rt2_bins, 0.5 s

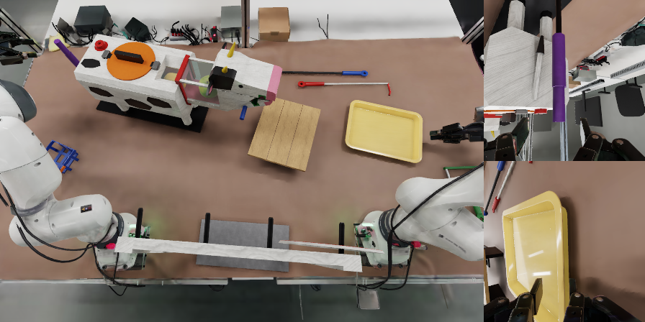R 390 -822 62, 22 75 -62, -17 -60 -78, 31. L 623 794 368, 38 -82 -42, 91 42 1, 59. Camera -85 10 1040, 35 2 -94, 0 -100 -2

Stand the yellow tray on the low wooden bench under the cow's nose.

0 133 146 116 128 128 128 163 128 128 128 128 128 128 77
